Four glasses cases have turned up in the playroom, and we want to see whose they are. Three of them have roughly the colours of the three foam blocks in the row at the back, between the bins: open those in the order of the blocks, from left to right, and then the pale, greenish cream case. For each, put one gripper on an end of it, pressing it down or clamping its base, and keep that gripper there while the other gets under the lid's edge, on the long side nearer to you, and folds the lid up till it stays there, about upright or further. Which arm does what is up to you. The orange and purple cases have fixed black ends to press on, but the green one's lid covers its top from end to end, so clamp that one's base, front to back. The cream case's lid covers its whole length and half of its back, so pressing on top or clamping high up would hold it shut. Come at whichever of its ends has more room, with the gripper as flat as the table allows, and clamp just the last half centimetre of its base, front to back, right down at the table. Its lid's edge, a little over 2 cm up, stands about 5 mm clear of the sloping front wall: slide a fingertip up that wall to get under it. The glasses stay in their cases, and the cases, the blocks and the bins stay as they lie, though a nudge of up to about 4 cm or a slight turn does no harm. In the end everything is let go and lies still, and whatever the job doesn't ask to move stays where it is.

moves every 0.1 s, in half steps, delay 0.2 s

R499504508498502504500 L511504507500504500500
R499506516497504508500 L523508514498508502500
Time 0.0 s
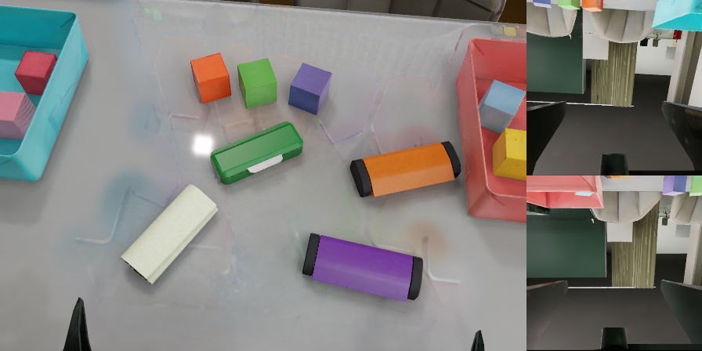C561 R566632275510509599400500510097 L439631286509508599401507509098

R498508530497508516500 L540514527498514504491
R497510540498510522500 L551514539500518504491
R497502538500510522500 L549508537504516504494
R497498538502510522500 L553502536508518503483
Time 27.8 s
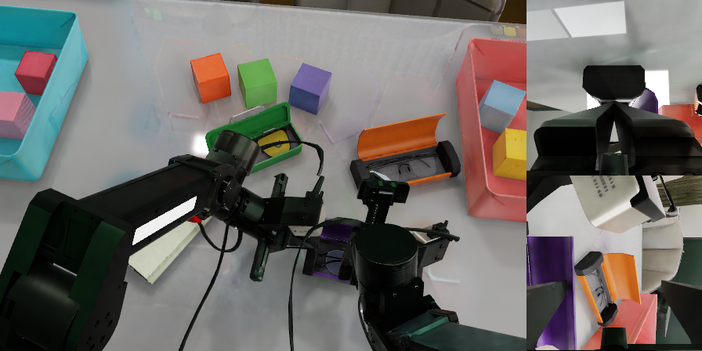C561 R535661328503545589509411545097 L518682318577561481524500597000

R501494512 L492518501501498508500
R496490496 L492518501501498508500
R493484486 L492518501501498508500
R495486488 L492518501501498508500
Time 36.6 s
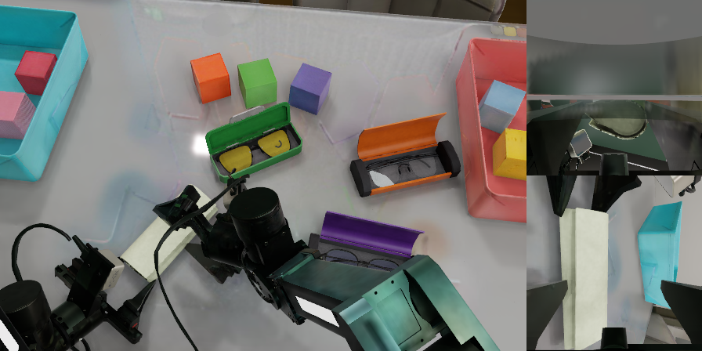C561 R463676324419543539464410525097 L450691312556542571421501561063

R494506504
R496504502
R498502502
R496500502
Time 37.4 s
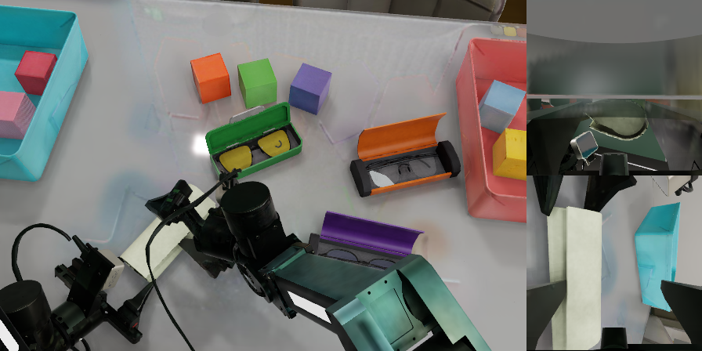C561 R460675325418543538464410525097 L450691312556542571421501561063

R487468511
R483464513
R479468517
R475470520
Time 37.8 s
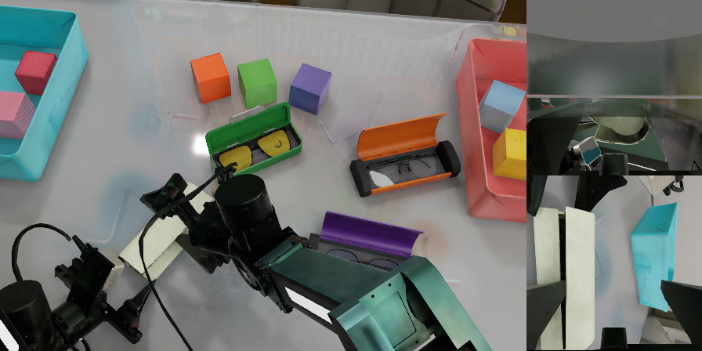C561 R459672327418544538464410525097 L450691312556542571421501561063

R471470522
R471480522
R477492518
R483504513
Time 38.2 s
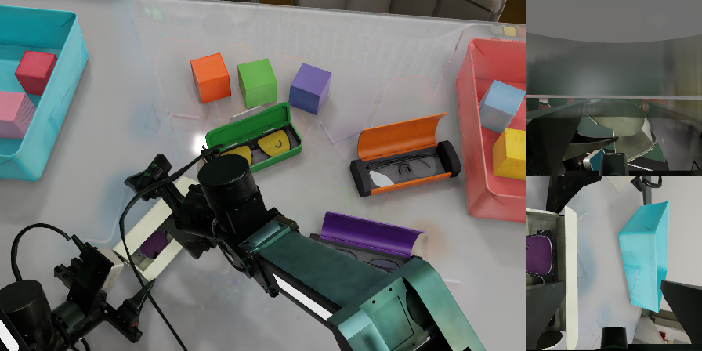C561 R454665331418543538464410524097 L450691313555542572420502560063

R498502500
R511498489
R511496491
R512486495
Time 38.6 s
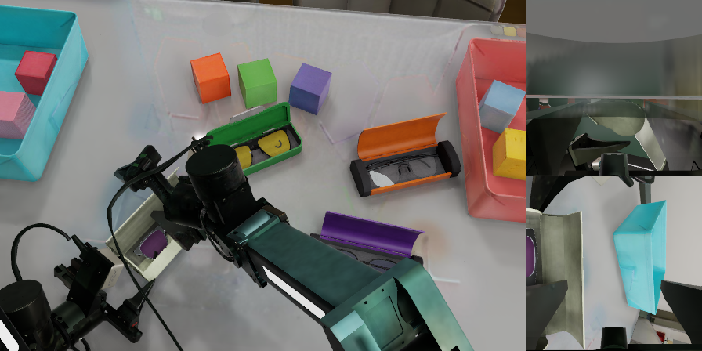C561 R451665332418543538464410525097 L450691313555542572420501560063

R514484495
R514486495
R512486497
R512488495
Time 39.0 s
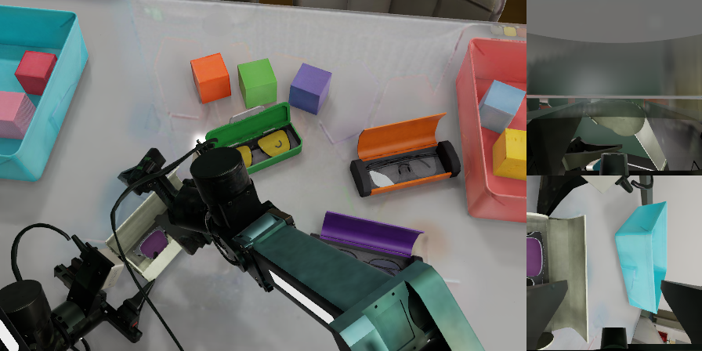C561 R453663331419544538463410525097 L450691313555542572420501561063

R514486495
R510488497
R506492500
R504496500
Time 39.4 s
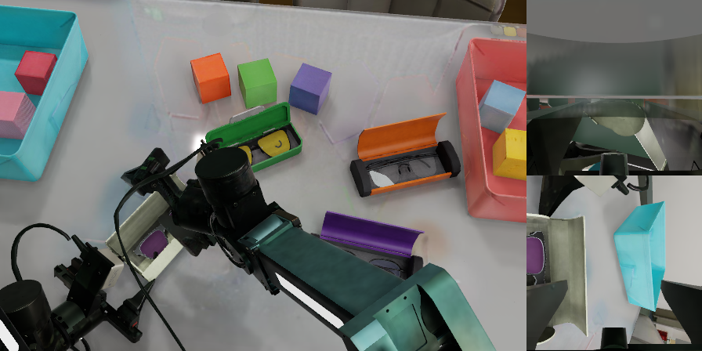C561 R455661330419544538464410526097 L450691313555542572420501561063

hold
R502498500
R502498500
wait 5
R504496498 L500500500500500500514
R506492494 L500500500500500500505
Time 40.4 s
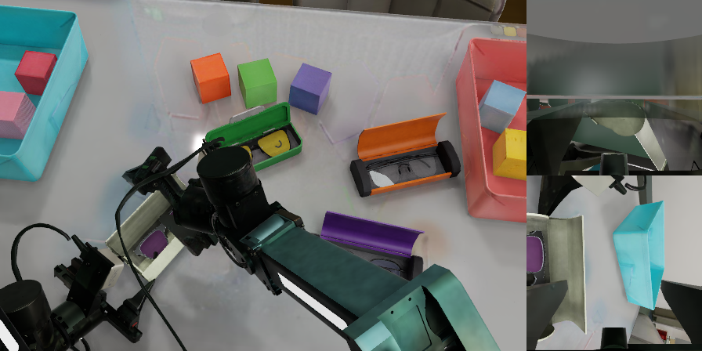C561 R455661329419544539464410526097 L450691313555542572420501561063

R513482489 L498500498
R519474487 L496500498
R523470486 L489498489
R525470484 L483494481
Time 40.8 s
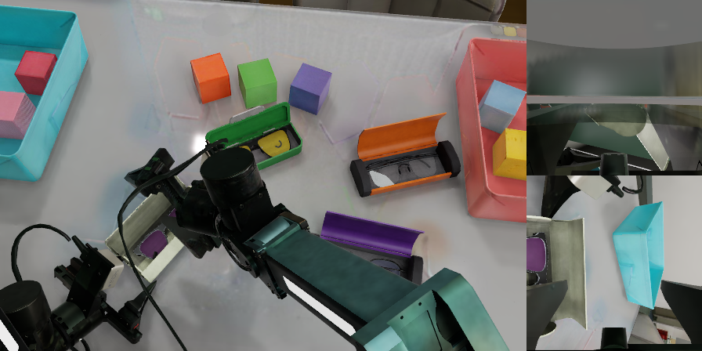C561 R457658328419544539464411526097 L450691312555543572421501561068

R527472482 L485484483
R527472484 L491474489
R525474486 L493452484502502502504
R523474486 L488438477
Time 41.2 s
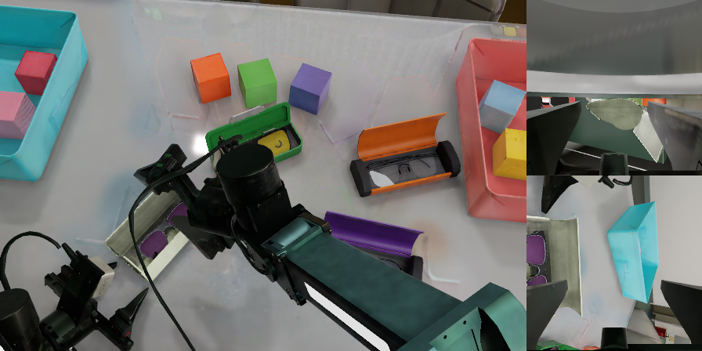C561 R462652325419543540465410526097 L447690309555543572420502560068

R515484489 L491450481
R513484489 L492454476500502498516
R517482489 L494444470498500498516
R515482491 L494444472500500500508
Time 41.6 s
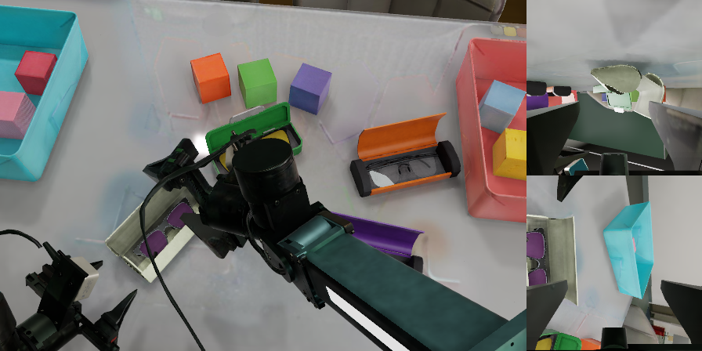C561 R466647324419543540465410526097 L445679305555543572420500560074

R512480493 L498454472498502500513
R509484491 L498460474498502498512
R507484491 L500462478498502498507
R508488493 L501470482
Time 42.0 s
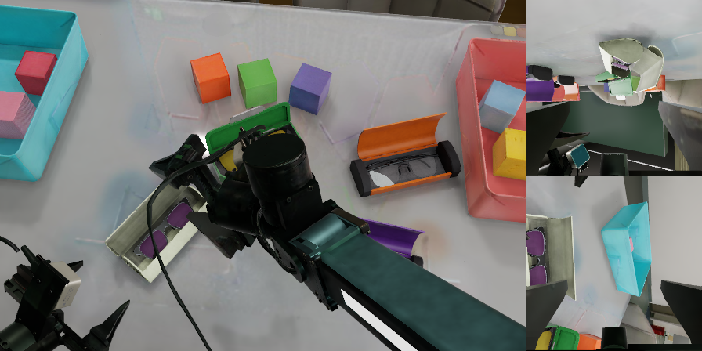C561 R469642322419543540465410526097 L444669300555542572420500560093

R506492496 L501476486
R504494496 L501480490
R502494496 L502480494
R500492496 L502482496
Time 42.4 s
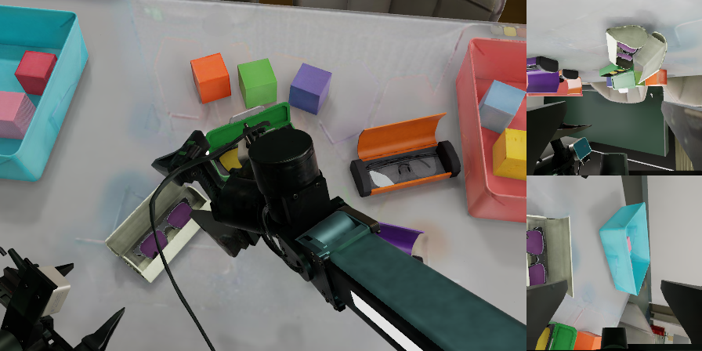C561 R470640322419543539465410526097 L444663297555543572421501561097

R500494498 L500482498
R500492498 L500480500
R500490498 L500478500
R500492500 L500484502
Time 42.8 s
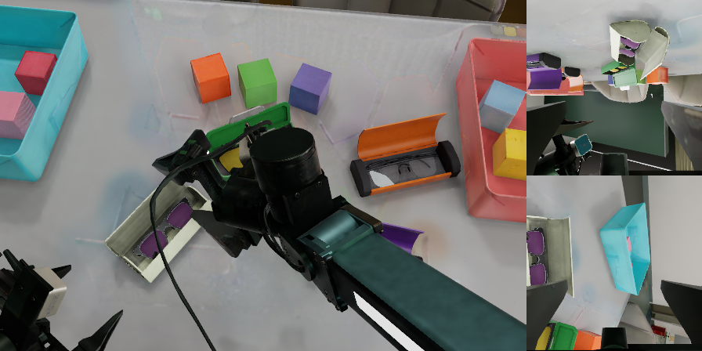C561 R471639321419544539464410527097 L444660296555543571421501561097

R500494500 L498490504
R498496500 L498494504
R498496500 L498492504
R498496500 L500492504
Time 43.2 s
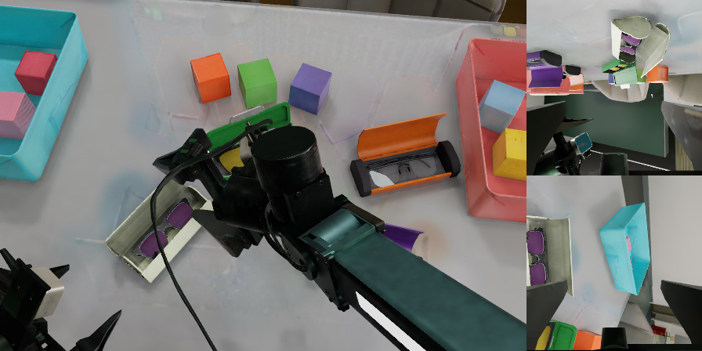C561 R471639321419544539464410527097 L444659295555543571421502561097

L498492504
L498494504
L500496502
hold
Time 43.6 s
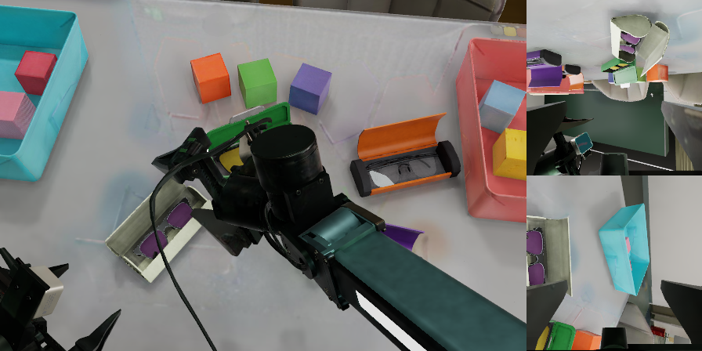C561 R471638321419544539464410526097 L444659296555543571421501561097

hold
hold
hold
hold
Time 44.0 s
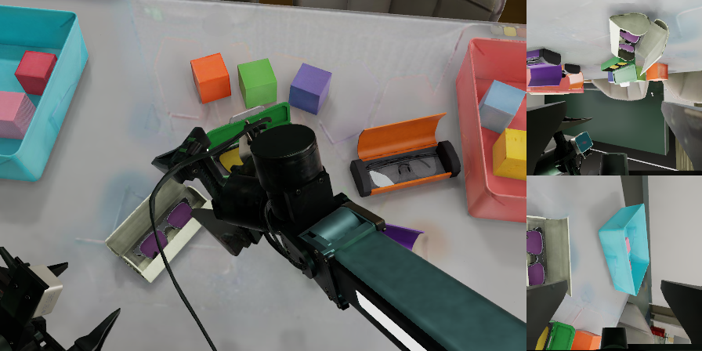C561 R471638321419544539464410526097 L444658296555543572421501561097

hold
hold
hold
hold
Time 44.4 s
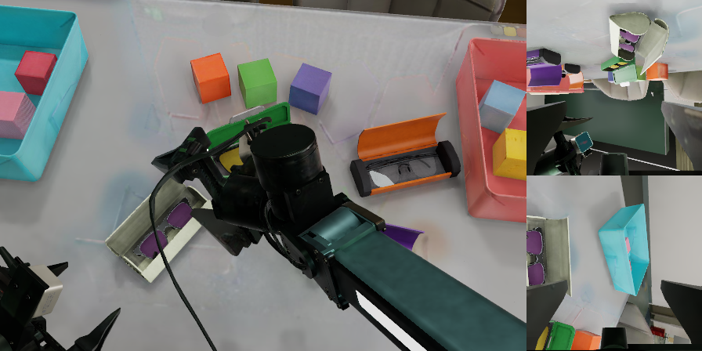C561 R471638321419544539464410526097 L444658296555542572421501561097

hold
hold
hold
hold
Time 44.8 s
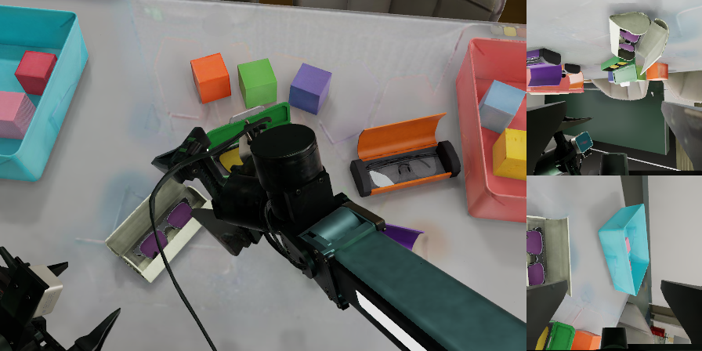C561 R471638321419544539464410526097 L444658296556542572421501561097

done
